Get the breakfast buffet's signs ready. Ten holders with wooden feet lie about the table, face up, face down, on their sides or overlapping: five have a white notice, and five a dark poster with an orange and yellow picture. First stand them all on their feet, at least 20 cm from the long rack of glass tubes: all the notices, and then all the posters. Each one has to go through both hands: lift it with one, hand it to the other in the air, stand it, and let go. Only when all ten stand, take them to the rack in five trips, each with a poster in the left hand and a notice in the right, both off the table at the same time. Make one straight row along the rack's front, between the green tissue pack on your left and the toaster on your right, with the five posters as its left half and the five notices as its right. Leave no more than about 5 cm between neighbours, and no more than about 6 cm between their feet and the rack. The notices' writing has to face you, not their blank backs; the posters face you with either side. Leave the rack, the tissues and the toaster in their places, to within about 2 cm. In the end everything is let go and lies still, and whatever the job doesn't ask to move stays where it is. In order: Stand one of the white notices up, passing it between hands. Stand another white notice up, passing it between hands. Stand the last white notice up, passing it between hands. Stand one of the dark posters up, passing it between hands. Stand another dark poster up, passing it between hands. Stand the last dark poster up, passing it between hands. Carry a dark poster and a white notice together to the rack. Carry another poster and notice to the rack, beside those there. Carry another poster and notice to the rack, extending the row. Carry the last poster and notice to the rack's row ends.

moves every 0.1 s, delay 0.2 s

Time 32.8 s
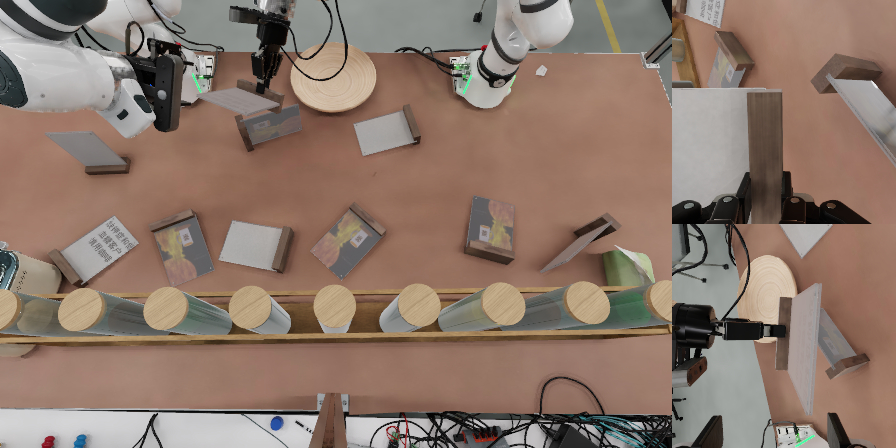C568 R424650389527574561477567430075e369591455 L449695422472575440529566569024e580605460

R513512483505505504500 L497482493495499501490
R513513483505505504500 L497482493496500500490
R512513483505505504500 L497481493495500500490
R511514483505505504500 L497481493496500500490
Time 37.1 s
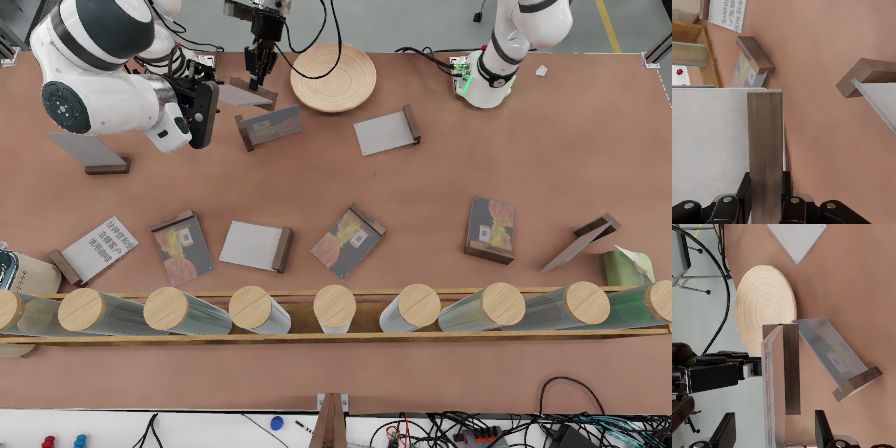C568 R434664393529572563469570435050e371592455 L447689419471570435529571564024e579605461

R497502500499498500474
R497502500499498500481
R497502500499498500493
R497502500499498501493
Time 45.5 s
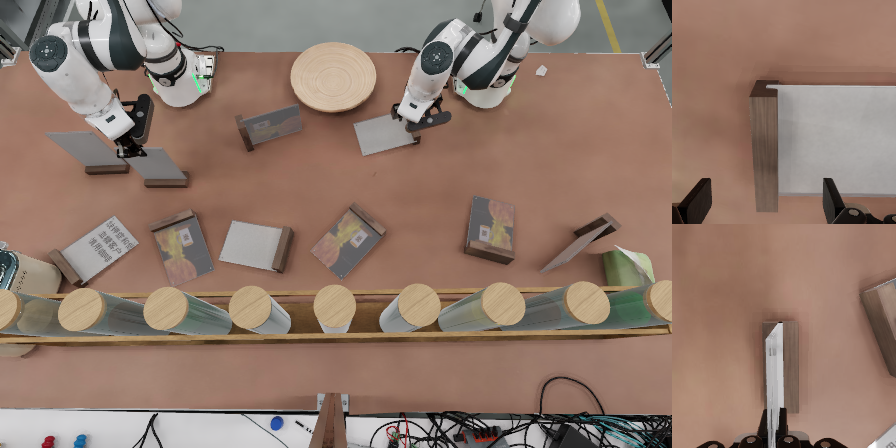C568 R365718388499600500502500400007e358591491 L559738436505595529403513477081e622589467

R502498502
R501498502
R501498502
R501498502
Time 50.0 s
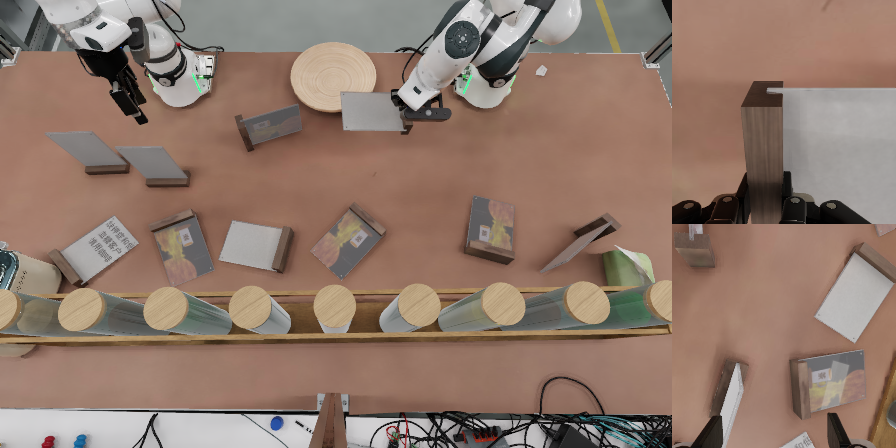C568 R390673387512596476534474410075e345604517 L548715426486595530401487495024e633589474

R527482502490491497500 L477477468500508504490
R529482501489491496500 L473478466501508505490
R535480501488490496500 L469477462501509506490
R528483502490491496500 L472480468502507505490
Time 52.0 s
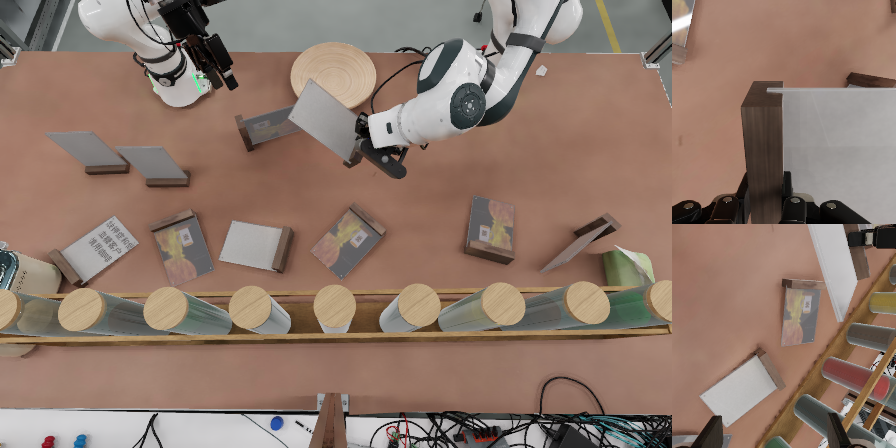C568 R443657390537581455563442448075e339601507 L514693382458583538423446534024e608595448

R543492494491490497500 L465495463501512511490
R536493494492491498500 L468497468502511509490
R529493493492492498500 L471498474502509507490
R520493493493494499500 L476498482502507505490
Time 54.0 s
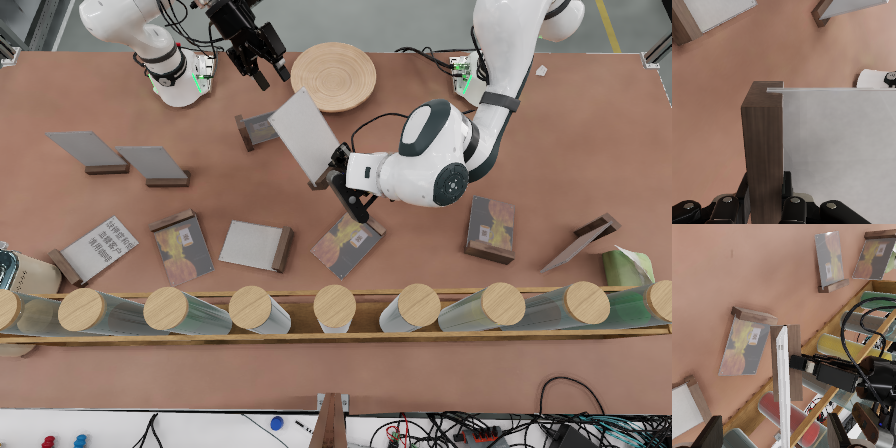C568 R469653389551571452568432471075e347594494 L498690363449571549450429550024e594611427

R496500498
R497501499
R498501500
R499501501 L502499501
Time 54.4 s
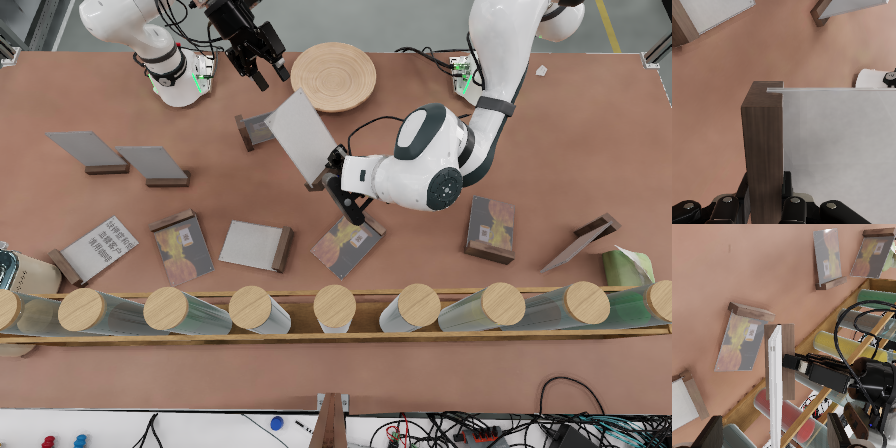C568 R469653388551571451568432473075e347594494 L496690362449570550450429549024e593613426

R499501501 L502500501
R499501501 L502500501
L502500501
L502500501
L502500501
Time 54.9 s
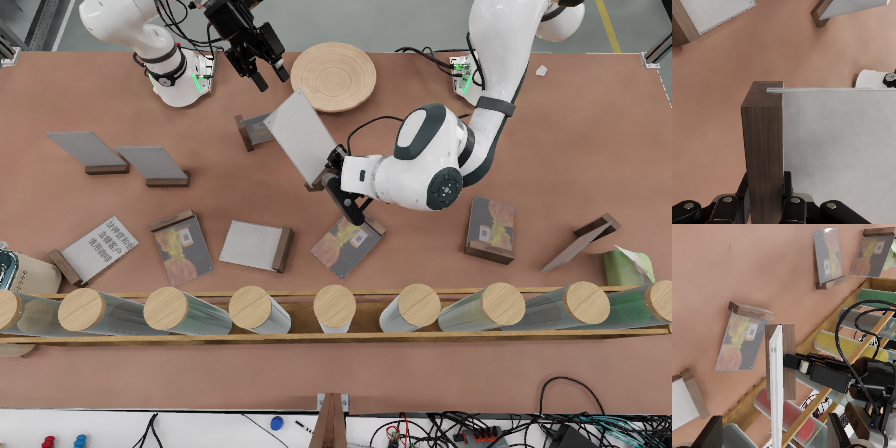C568 R468653388551571451568432473075e347594494 L496690362449570550449429549024e593613426

L502500501
L502500501
R505509491500500500493 L502500501
R511519482500500499493 L502500501
R511519482500500500493 L502500501
R515527475501500500492 L502500501
R518530470501500501492
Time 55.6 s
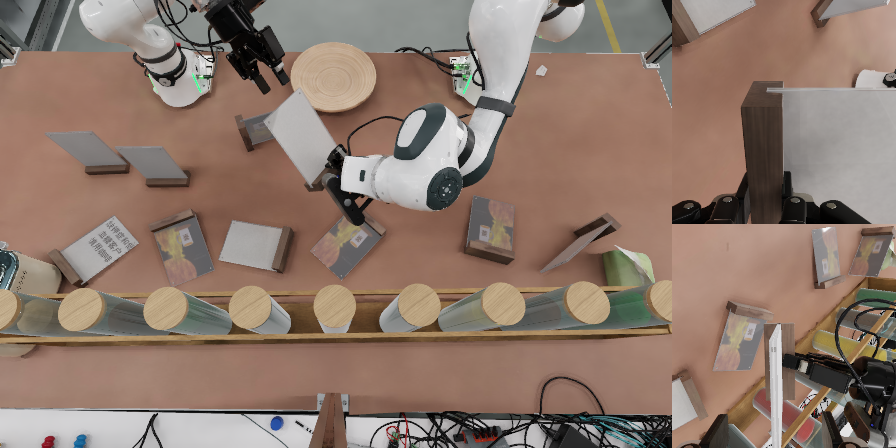C568 R469654387551570450567431473068e348593493 L496690362449570550449429549024e593613426

R516523474501500501492
R513514480500500501460
R510505486500499501460
R507498491500499501460
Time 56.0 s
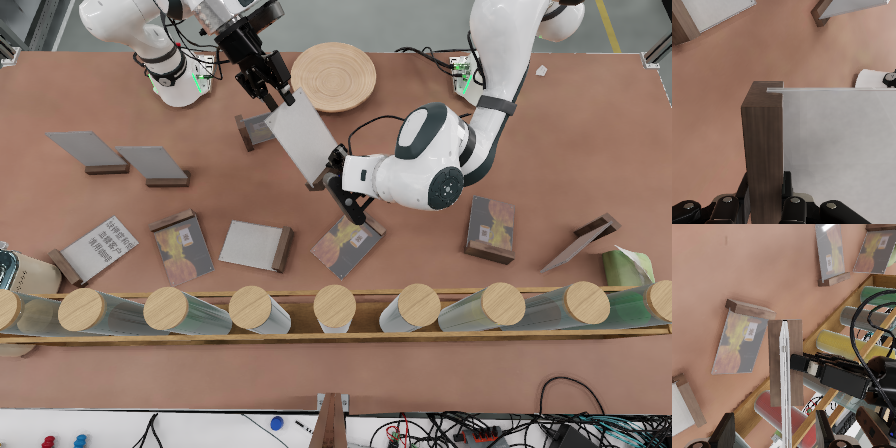C568 R472663381551570451567431472059e354591487 L497690362449570550449429548024e593612426

R505496494500499501460
R505497495500500500475
R504500496501500501481
R503502497501500501493
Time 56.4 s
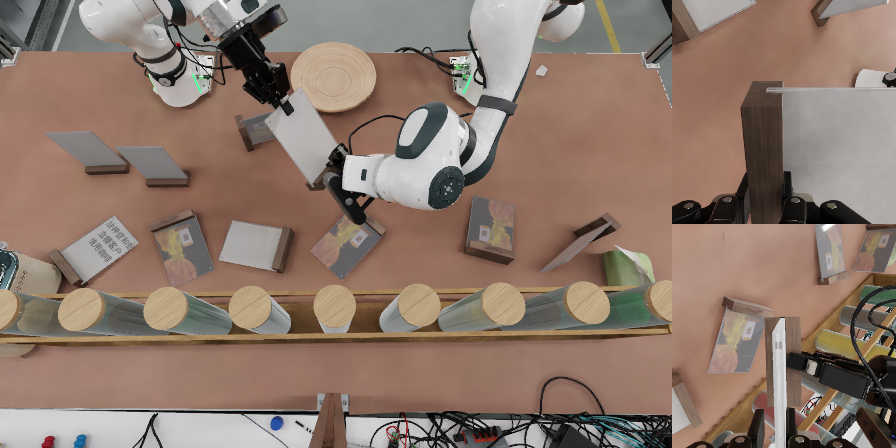C568 R473663379552570451567431473013e356590484 L497690362449570550449429548024e594612426

R502502498501500501493
R502502499501500501493 L498500501
L497500501
L497500502
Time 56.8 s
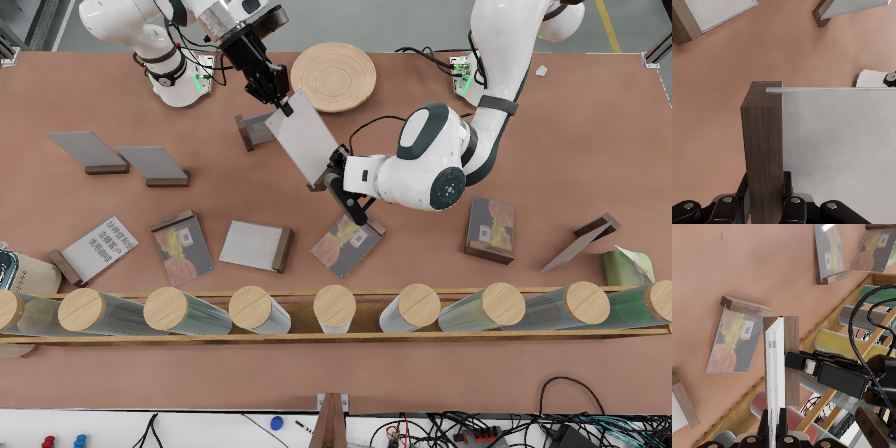C568 R474663378552570451567431473007e357590484 L497690362449571550449429548024e594612426

L496500502
L496500502
L497499502499501500525
L497499502499501500525
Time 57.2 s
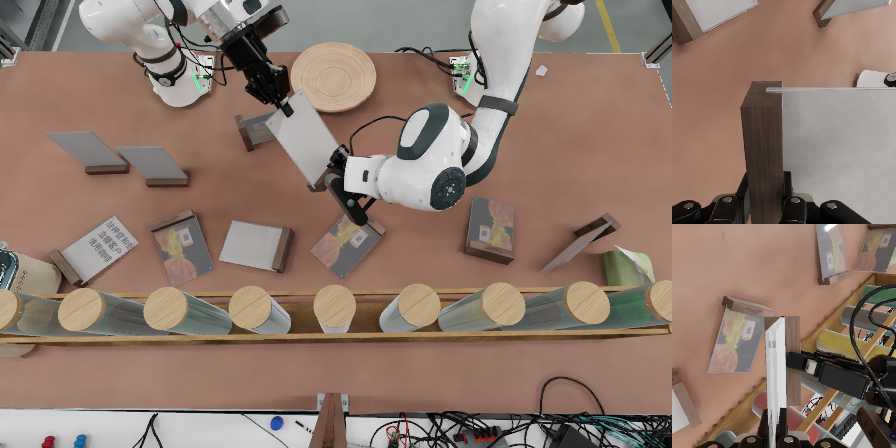C568 R474663378551571451568432472007e357590484 L497690362449571550449429548024e594612426

R495500501501502500493 L502491497499501500526
R490498502503504500493 L509484490499501500517
R481497505505507501493 L516474484495503500516
R474497507507510501493 L521465481493505499511
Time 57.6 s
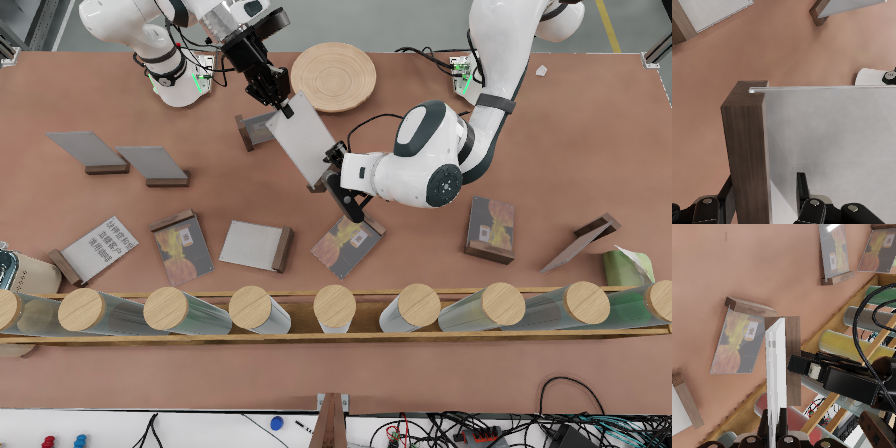C568 R474664378550571452568433472007e358590483 L496689363449571550450429549047e593612427

R464499512509513501493 L520460486488510498522
R457496515509515501493 L518462491484513497512
R452490518509516500493 L513470496480515497514
R448487520509516499493 L508478501479517496500
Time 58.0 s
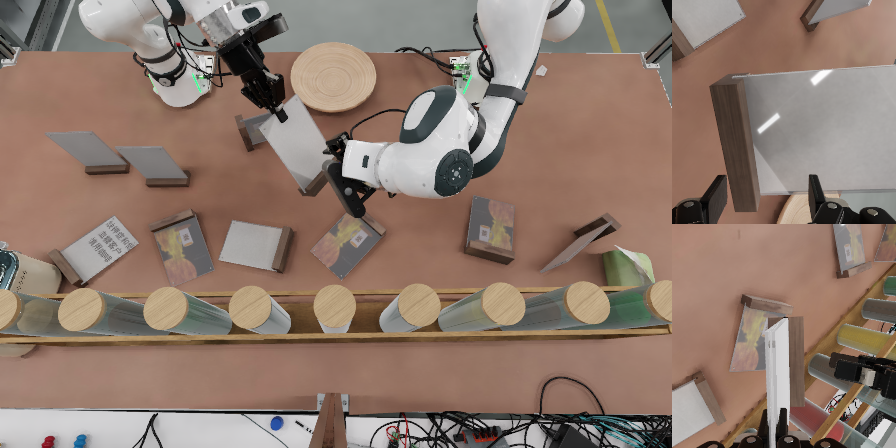C568 R469667377544577454569438462007e357590484 L497679360450573546454432558067e595610428

R446488522509517499493 L504485504478517496500
R445491523509517499493 L502489503478517496500
R445496524509517498493 L501492502477516497500
R447499523509517498493 L503493502477516497500
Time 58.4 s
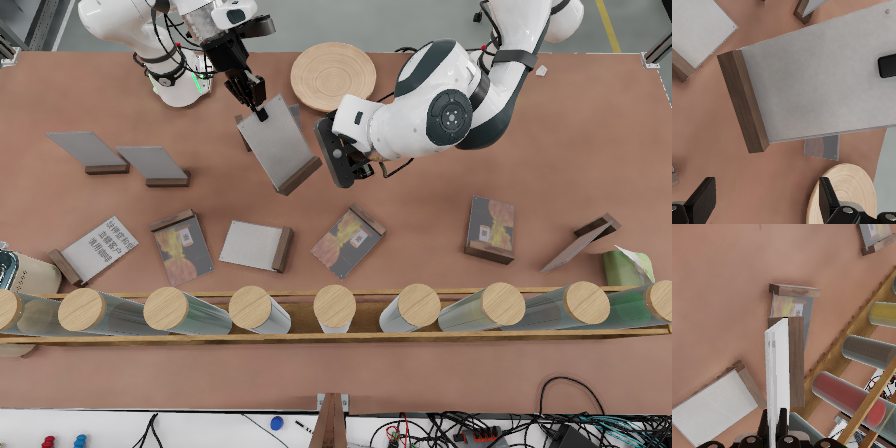C568 R457667379534583457566446447007e354592490 L496668363458582538465447577076e596606434

R448503523509517498493 L504495503477516497500
R449505523509517498493 L505496505478516496500
R451508523509517498493 L506497506478516496500
R452510523509517498493 L506498506478515496500
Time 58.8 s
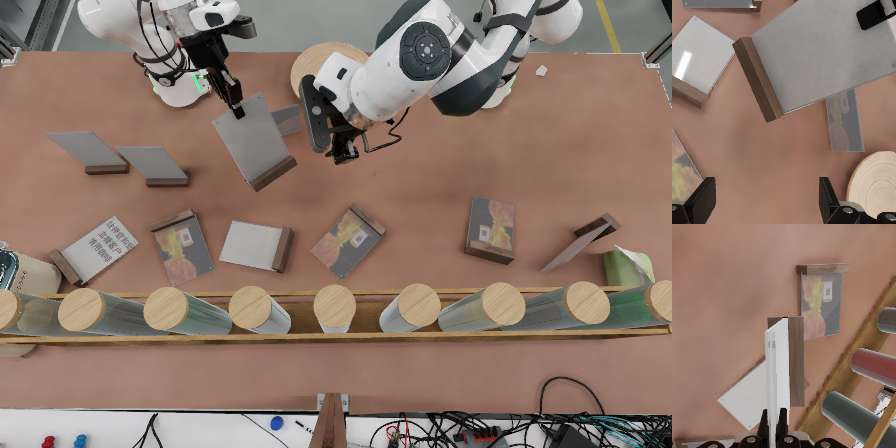C568 R444669382525589461559454433007e350594496 L492663366463590525480467592076e596602440

R455513522509517498493 L505500506477515497500
R456515522509517497493 L506500506477516497500
R460519521509517497493 L506501506477516497500
R462521521509517498493 L506501506477516497500
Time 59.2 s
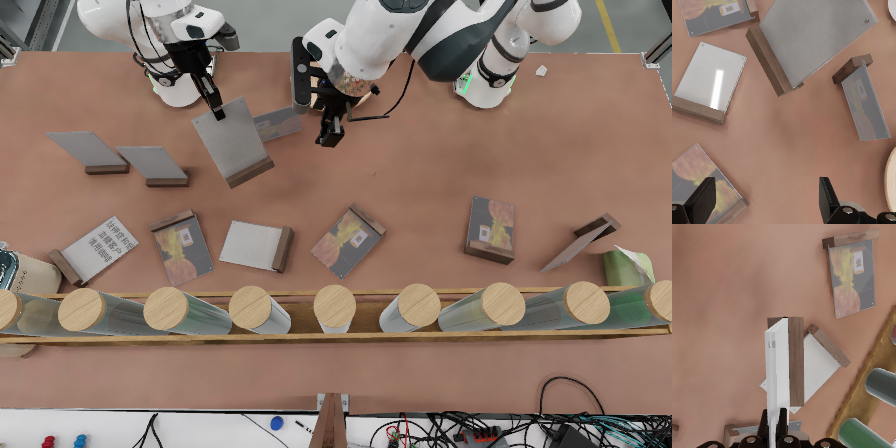C568 R431674385516593467550464421007e348595500 L489660370466594510496488599076e599598446

R465524521509517498493 L506501506477516497500
R468526520509518498493 L505501506477516497500
R473529519509518498493 L505501506478516496500
R476531517509518498493 L504501506478515496500
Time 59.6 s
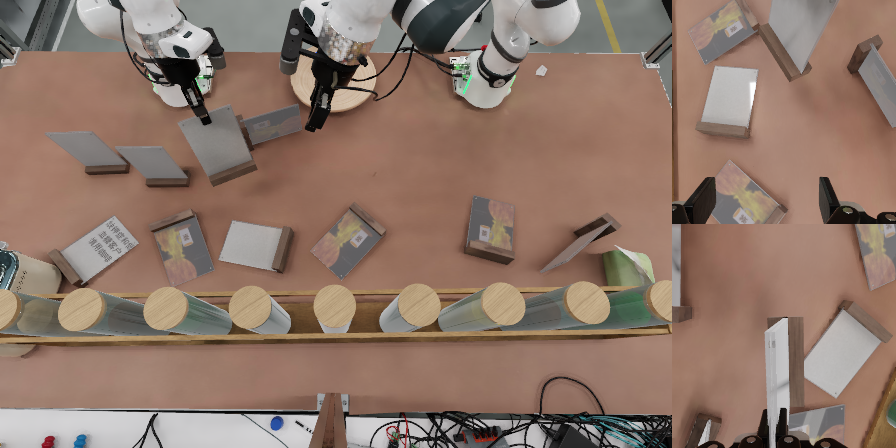C568 R421682388509597475539474412007e349596502 L486657374466594494513511598076e603595453

R481533515510517499493 L504500506477515497500
R485535513511517499493 L503500505477515497500
R489536510511517499493 L503501506477516497500
R492537509511517499493 L503501506477516497500
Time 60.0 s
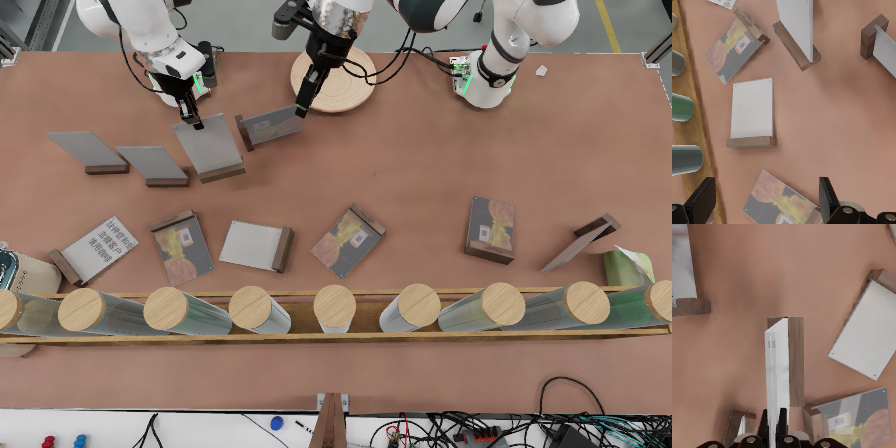C568 R413692391504598483526483405007e351595501 L482655379464591478529533590076e607593458

R495538507510516500493 L502501506477516497500
R497536506508515499493 L502501506478515497500
R501526504505511498493 L505502502484511497500
R503522503503509498493 L505502501485510497500
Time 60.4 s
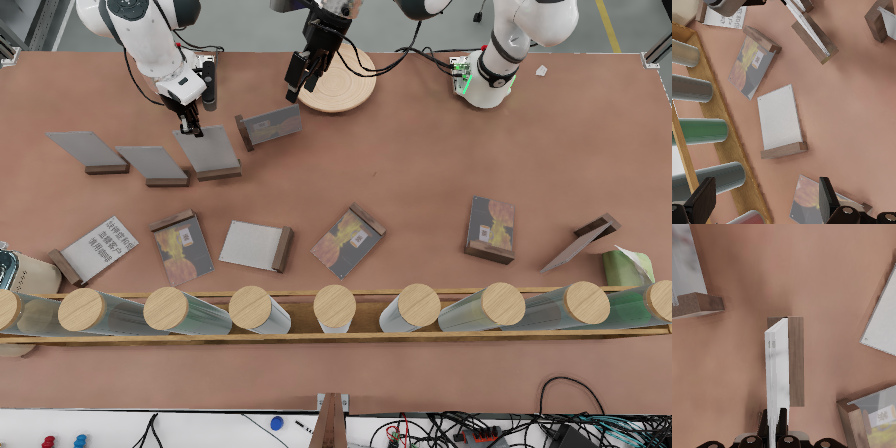C568 R409703393499600494514494401007e356592494 L479654384459584465543552574076e611591462

R503518503502508497493 L505502498486509497500
R504516503501508497493 L504501498486508497500
R504512503500507497493 L505503497489506497500
R503511503500506497493 L505503497490505497500
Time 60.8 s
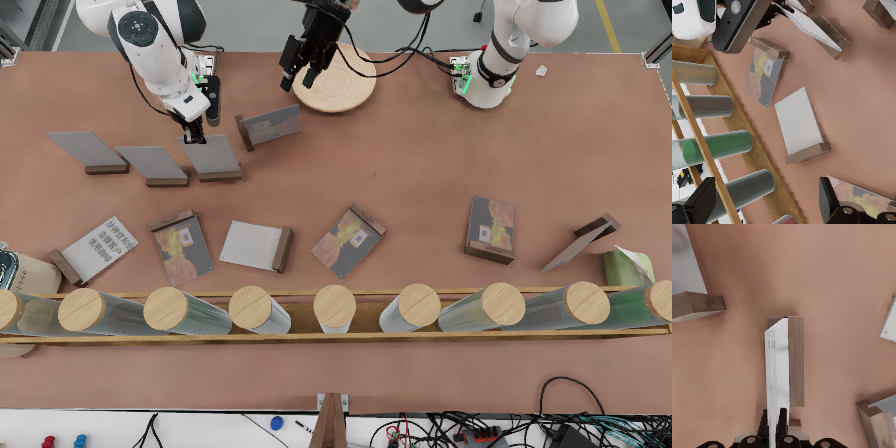C568 R408711393497600499508499400007e359591488 L477653387455578458551562560076e614590464

R503509503499506497493 L505502496491504498500
R503509504499506497493 L504502495491503498500
R503509504499506497493 L504502496492503498500
R502510505499505497493 L504502496492503498500
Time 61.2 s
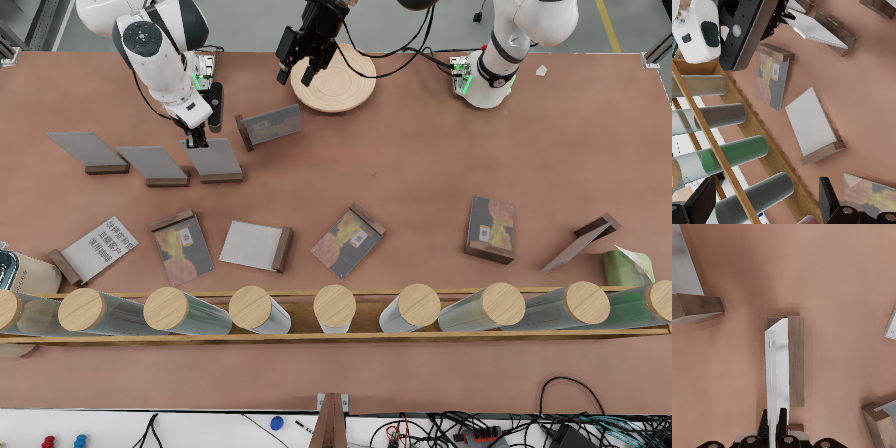C568 R409714393497600500506501400007e361590484 L475653389452575454556566550076e615590465

R502510505499505497493 L504502495492502499500
R502507505499505497493 L506502493494501499500
R502504505499505497493 L508503491496499499500
R502503506499504497493 L509503489498498499500
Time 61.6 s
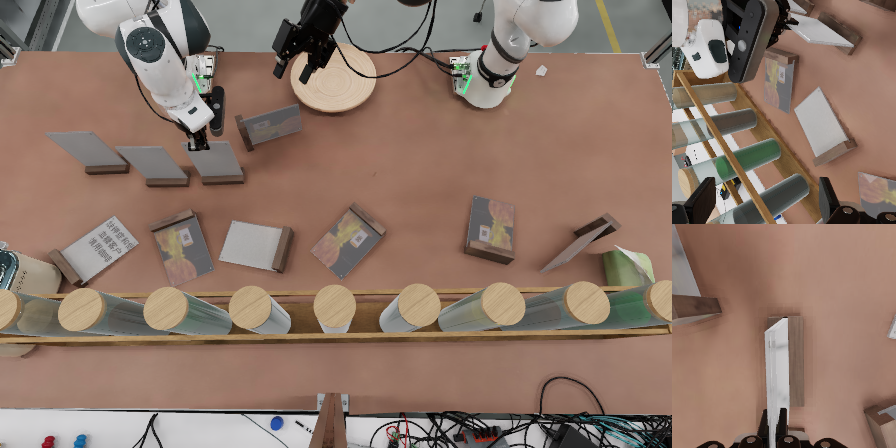C568 R409717393497600501506501400007e362590482 L474652392449572452559570541076e615590465

R502503506499504497493 L510503487498497499500
R502503506499504497493 L509503487498497499500
R501502506499504498493 L509503487498497499500
R500502506499503498493 L508503488
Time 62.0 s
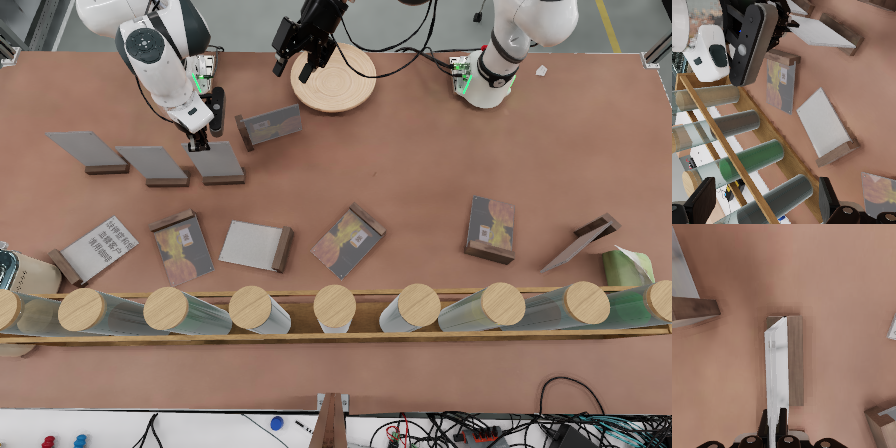C568 R409717392498600501504501400007e362590482 L474652392449571451559570540076e615590466

R499502506 L507502491
R499501507 L504501495
R498501507 L502500499
R498501508
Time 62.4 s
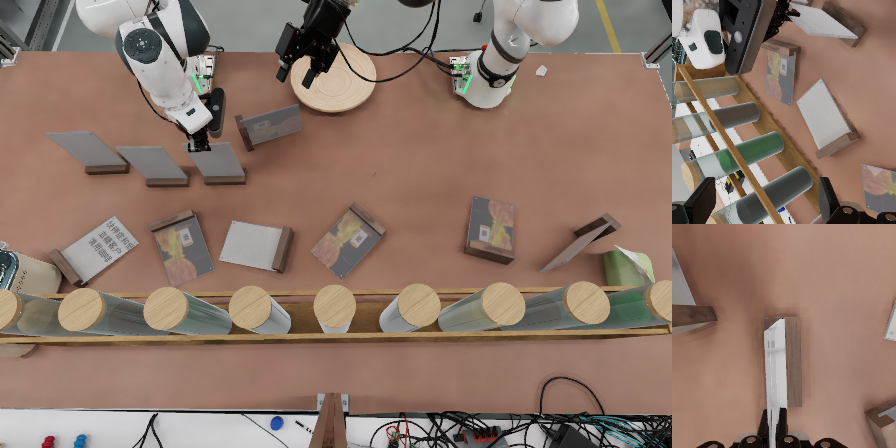C568 R410717392500600500502500400007e362590482 L476653389451570449559570540076e615590465

R498501508
R498501508
R498501507
R498502506
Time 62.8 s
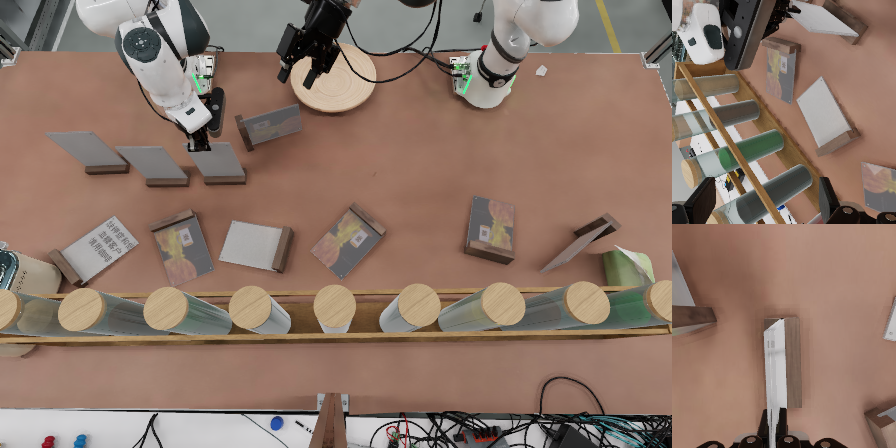C568 R410717392500600499501499400007e361590483 L476653389451570449559570540076e616590466

R498502504
R498502502
R499502501
R499502501
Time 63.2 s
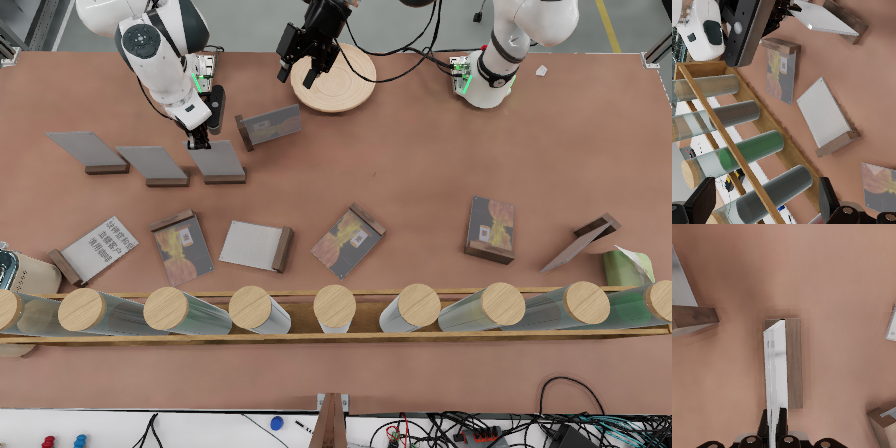C568 R409717394501600499501499400007e361590485 L476653389451570449559570540076e616590466

R499502501
R499502501
R499502501
R499502501
R499502501
R499502501
R499502501
R499502501501500501529
R499502501501500501529
R499492501501500501529
R500478498501499501517
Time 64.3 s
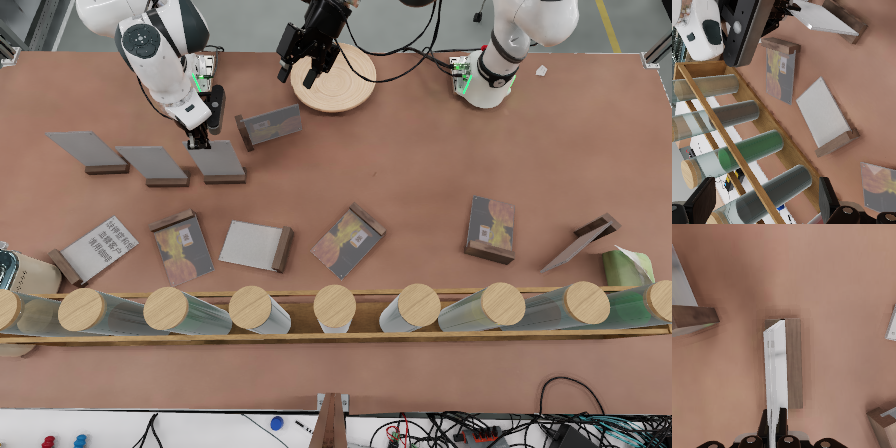C568 R409717394501600499501499400013e361590485 L476653389451570449559570540076e616590466

R505463490499497500517
R509451486498495500513
R516452476497490500533
R521457469497484500521
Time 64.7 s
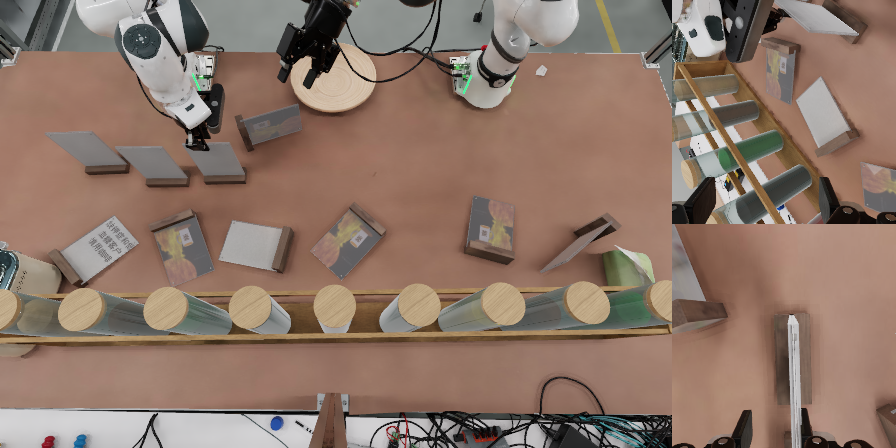C568 R409716396500600501501501400042e360590486 L476653389451570449559570540076e616590466

R526471461497479501530
R529483454497476502517
R524492458498479503511
R526500452498479504500
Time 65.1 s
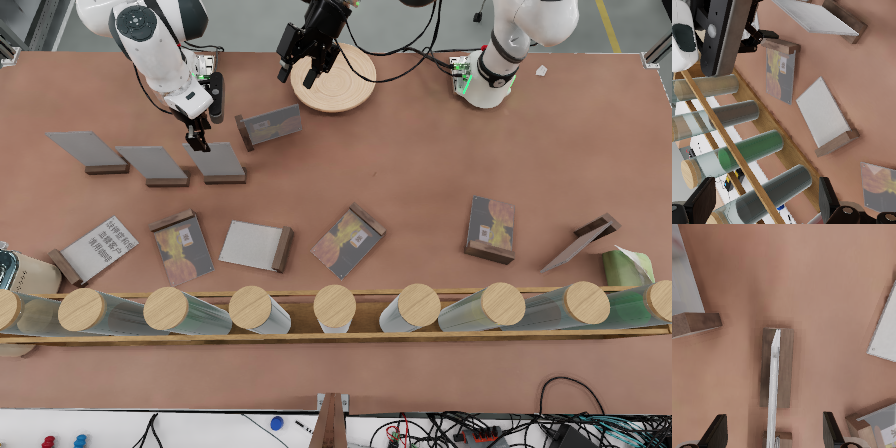C568 R414706391502600497512496401074e359590487 L476653389451570449559570540076e616590466

R527505446497477504500
R525504448497480504500
R527506445497479504500
R528506442496478504500
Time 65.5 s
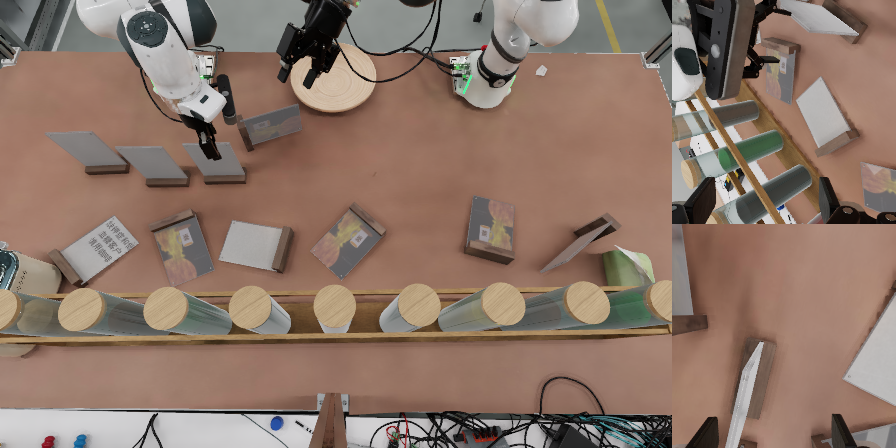C568 R421706384503600495530495405080e363589479 L476653389451570449559570540076e616590466

R525505446496479504500
R526507444496478504500
R527509442496477504500
R525508445496479503500
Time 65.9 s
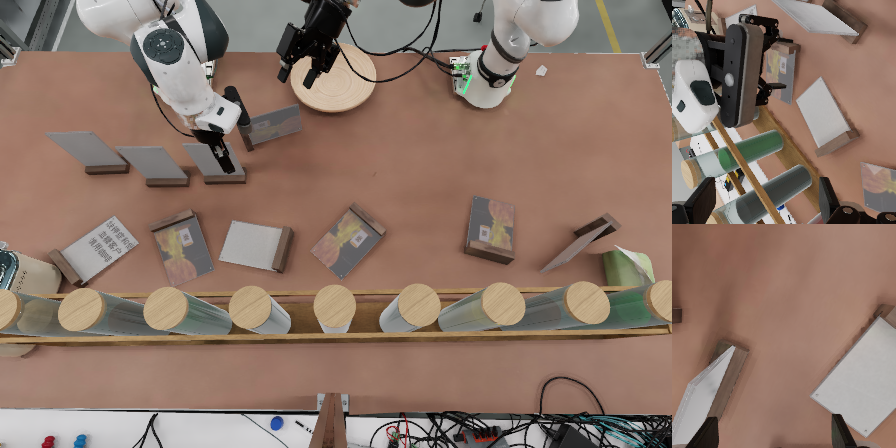C568 R429708375503600494546493411080e369589469 L476653389451570449559570540076e616590466

R526511443495479503500
R527514442495478504500
R524513446495480504500
R525517445495479504500
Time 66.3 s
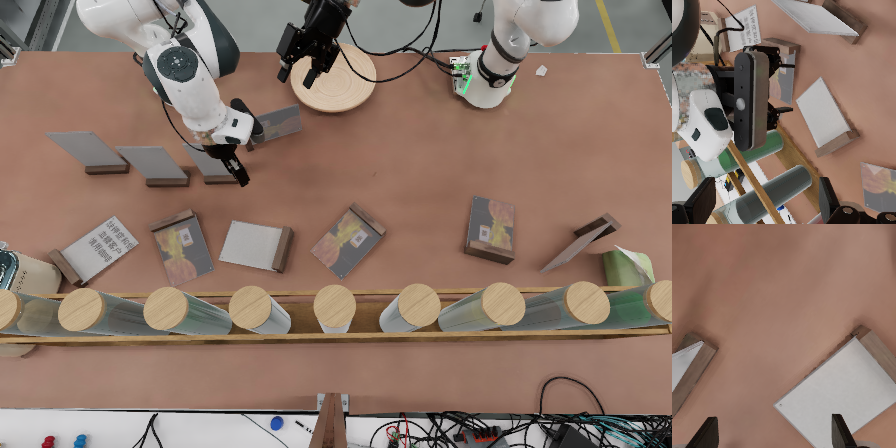C568 R436710365505600492561491421080e374591459 L476653389451570449559570540076e616590466

R526519443495477504500
R523518447495479504500
R524522446495478504500
R525526446494477504500
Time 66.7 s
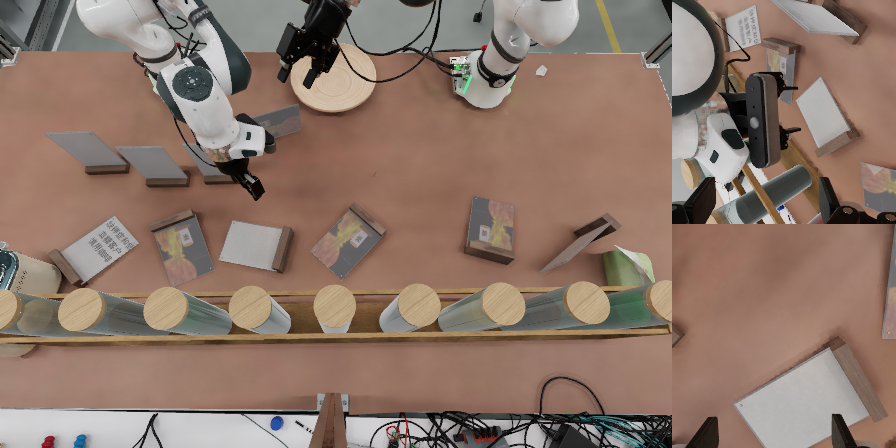C568 R443714356506599490574489433080e379594450 L476653389451570449559570540076e616590466

R522525450494479503500
R521530451494479503500
R519533453495479503500
R516533454495480504500
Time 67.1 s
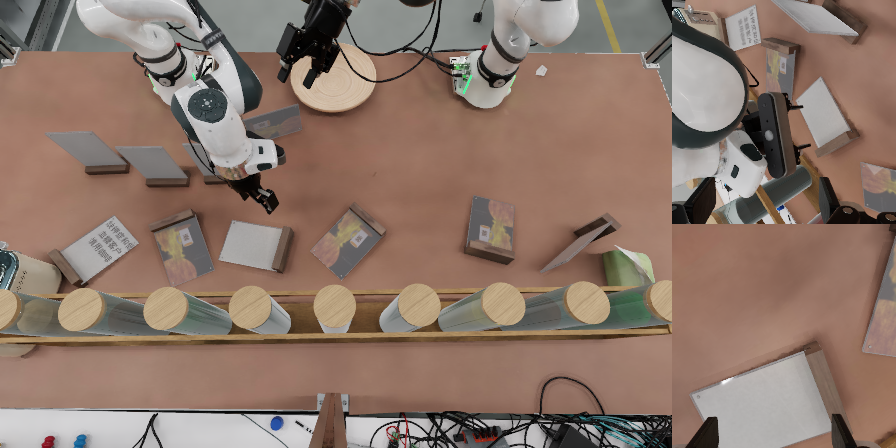C568 R449720348508599488584487448080e384598441 L476653389451570449559570540076e616590466

R513532457495482504500
R510529461495484503500
R507525465495486503500
R505520468496488503500
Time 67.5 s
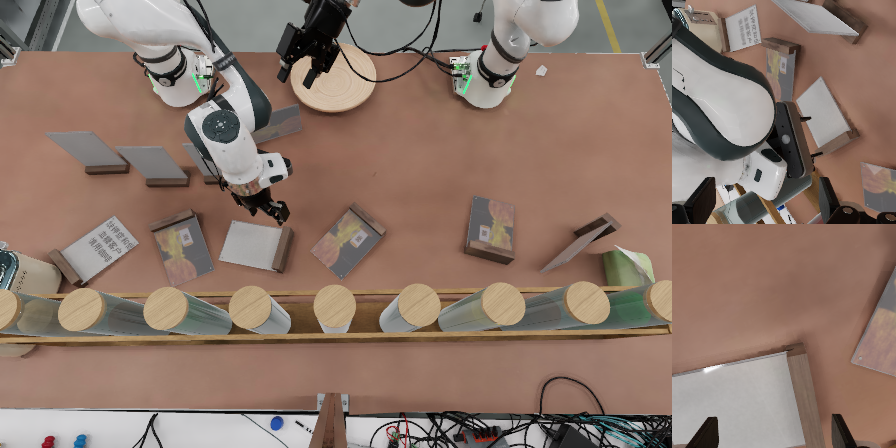C568 R454728342509599487591486462080e388604434 L476653389451570449559570540076e616590466

R503517471496489503500
R503514472496490503500
R502514473496491503500
R502514473496491503500
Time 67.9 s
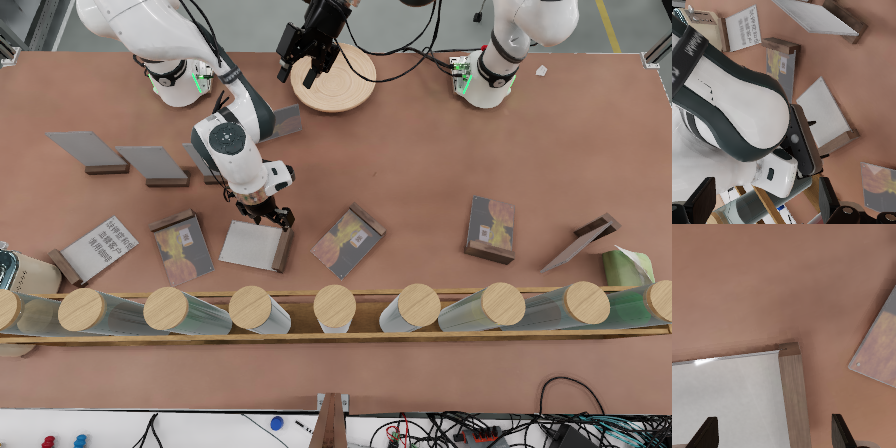C568 R456733339510599486594486470080e390607429 L476653389451570449559570540076e616590466

R502514473496491502500
R501513474497492502500
R500511475497494502500
R499509476497495503500
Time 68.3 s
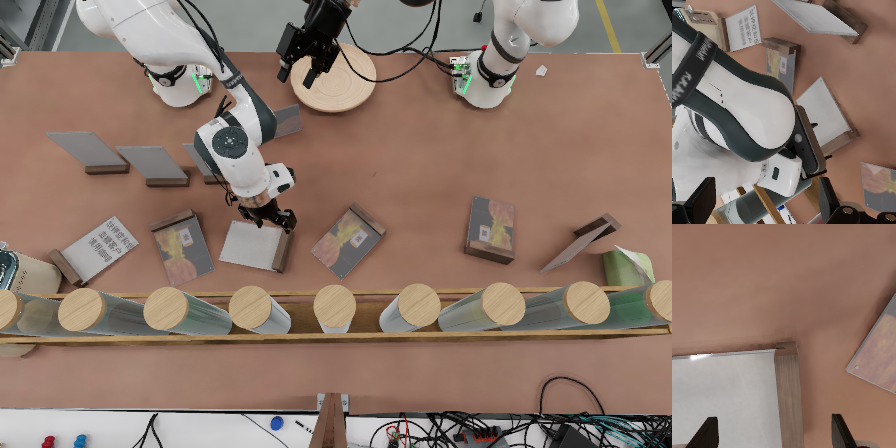C568 R457736338511598486595486474080e391608428 L476653389451570449559570540076e616590466

R499507477497495503500
R499506478497495503500
R498506478497495503500
R499506480498496502500
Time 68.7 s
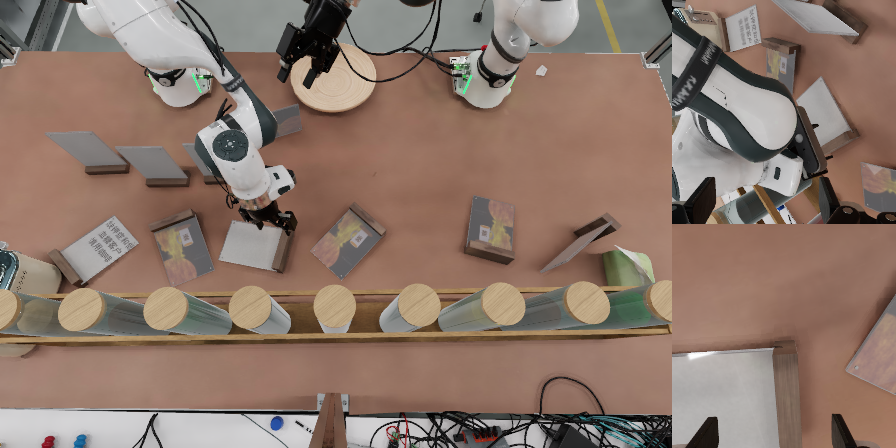C568 R458736337511598486596486475080e391609427 L476653389451570449559570540076e616590466

R499504484498497501500
R501501490
R501498496
R502496501
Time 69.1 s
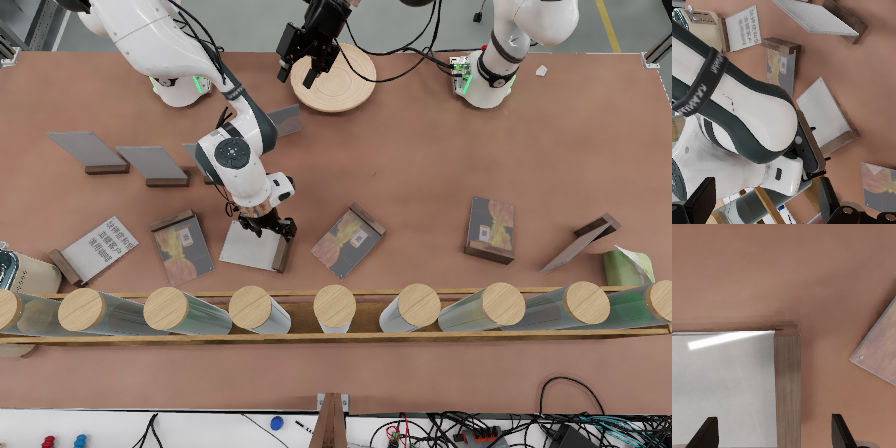C568 R457739332509598484597487479080e392612424 L476653389451570449559570540076e616590466

R501496504
R499497504
R498498504
R497498503
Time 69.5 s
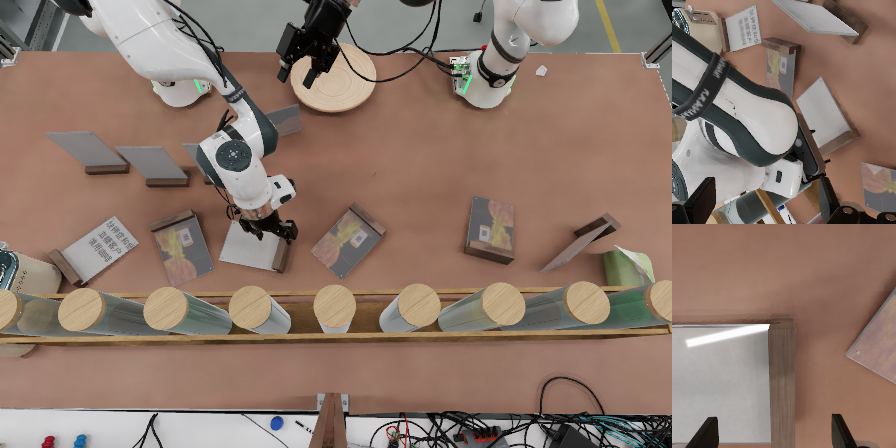C568 R458739331510598484597487480080e392613423 L476653389451570449559570540076e616590466

R497498503
R497498503
R497498503
R497498503
R501512499501501500500
R505526495
R507539492
R509550488
R509543487
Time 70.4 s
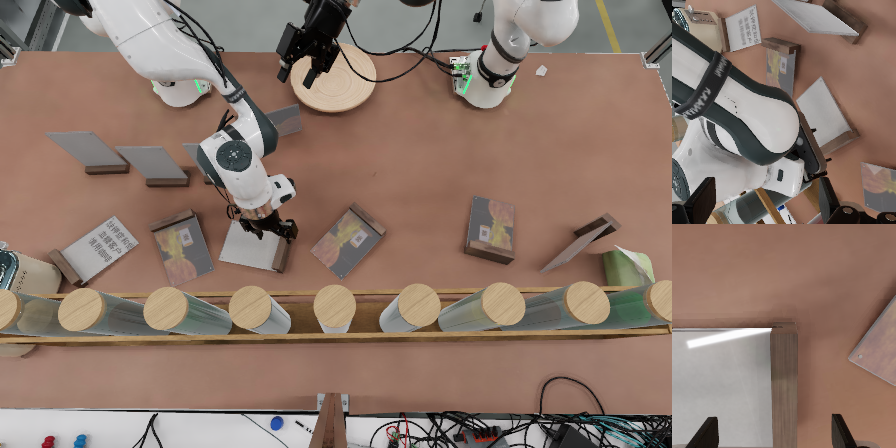C568 R457740332509598484597488480080e392613422 L476653389451570449559570540076e616590466

R509532486
R509518486499502500460
R509509487498503500460
R508505488498503500460
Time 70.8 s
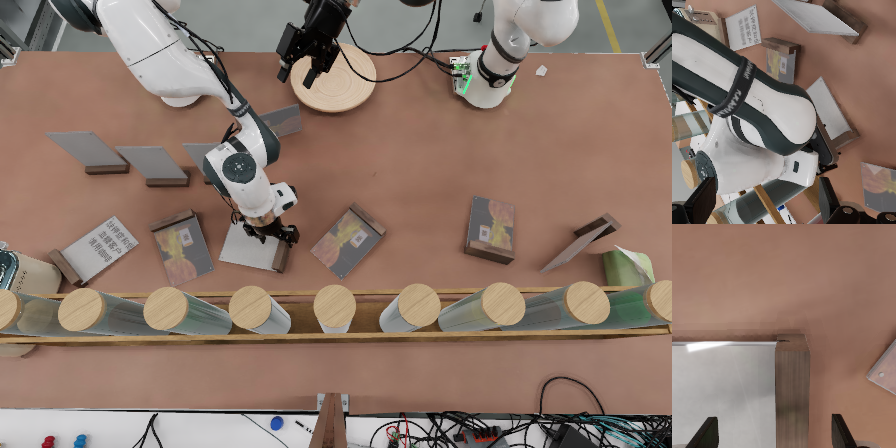C568 R458750332509599486597488480080e394618419 L476653389451570449559570540076e616590466

R507506491499502500460
R505507495500501500460
R503507497500501500461
R500504499500501500474
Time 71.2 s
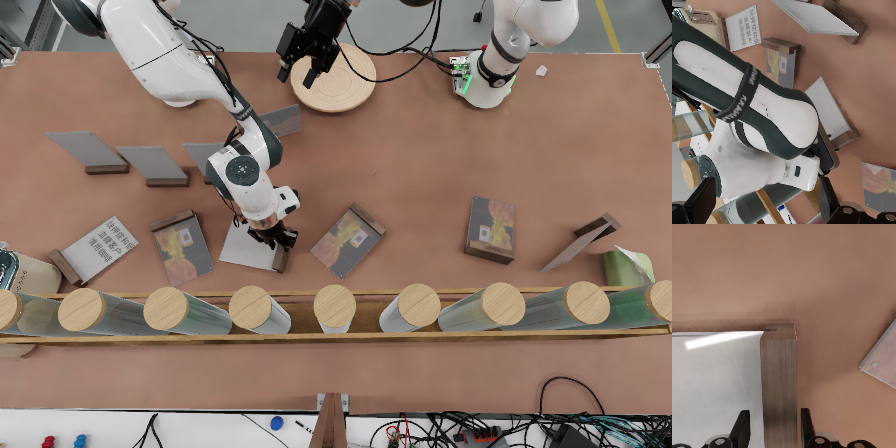C568 R459751329509598484597487479033e395620418 L476653389451570449559570540076e616590466

R498504501500500501476
R498504502501500501476
R498504502501500501476
R498504502
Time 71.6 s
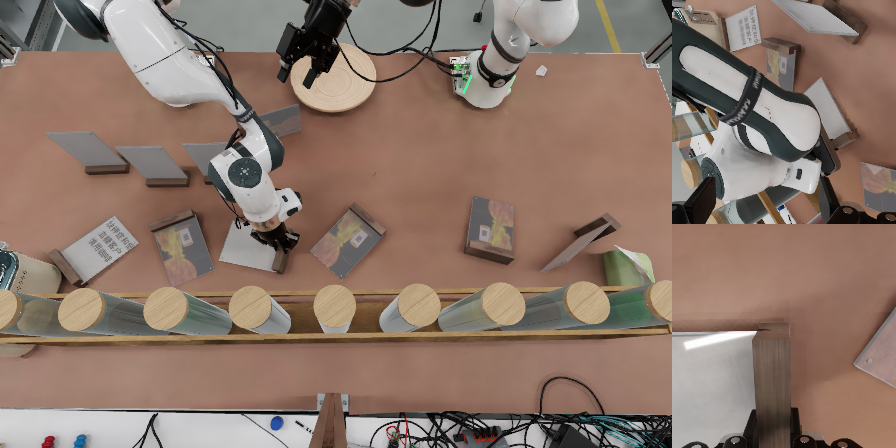C568 R460751328509598483597487478024e396621417 L476653389451570449559570540076e616590466

R498504502
R498504502
R498504502
R498490503502501501490
R497477503503503501490
R497468504505508501490
R498459504507512501490
R499453505510517500490
R501449508512521500490
R503449511513523499490
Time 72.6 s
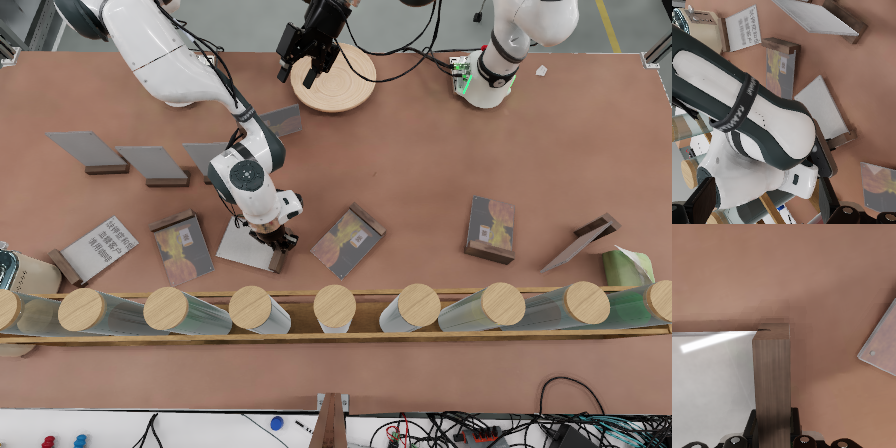C568 R459749328505599487595491470024e396621417 L476653389451570449559570540076e616590466

R504451512514523498490
R505453514514523498490
R505455514515524498490
R505456513515524498490
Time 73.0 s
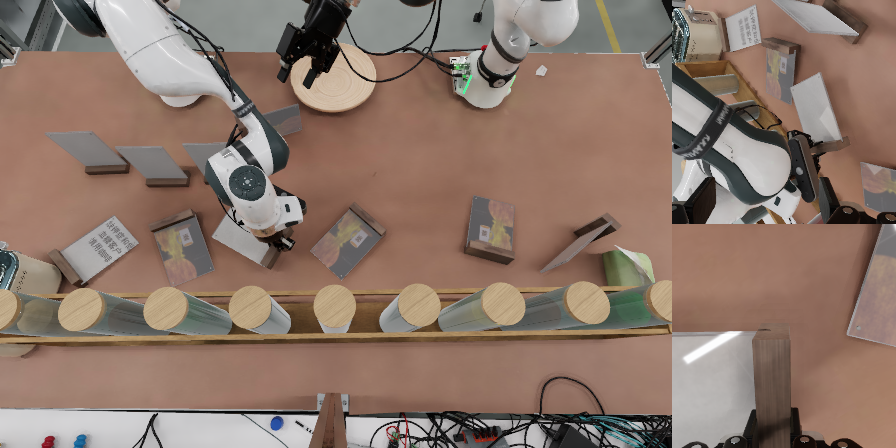C568 R457740328500600497586498449024e396620418 L476653389451570449559570540076e616590466

R506457512515524497490
R507459511515524497490
R509461511515524497490
R509462511515524496490 L499500500
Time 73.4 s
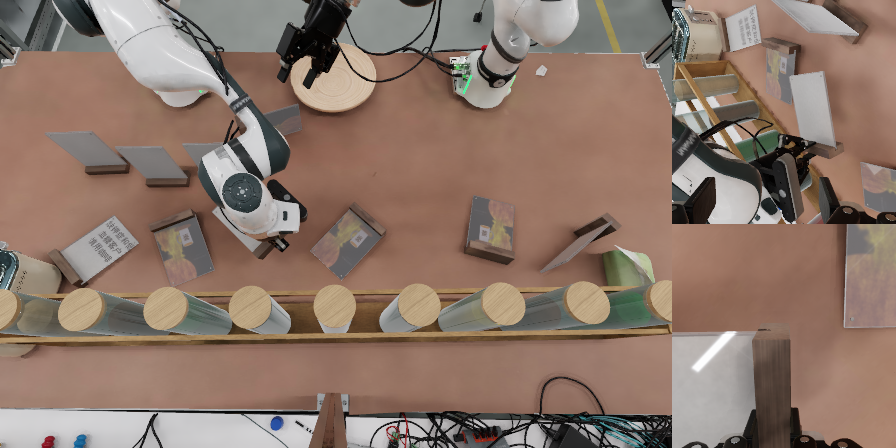C568 R456731331499600509571508430024e396620417 L476653389451570449559570540076e616590466

R510462511515523496490
R509460512515523495490
R509457513515523495490
R508453516515524495490
